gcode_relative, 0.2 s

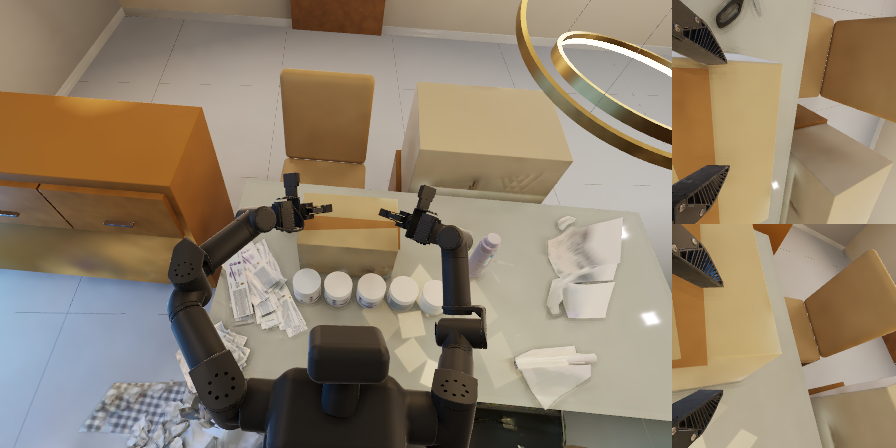R 694 -152 227, 64 31 -70, 1 -92 -40, 108. L 689 124 244, 64 -33 -69, -8 -93 36, 108. Camera -138 15 1385, 56 3 -83, 9 -100 3

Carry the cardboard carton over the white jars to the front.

T2 G91 G1 X-0.3 Y5.7 Z-2.7 A-0.6 B0.4 C0.6 S108.0
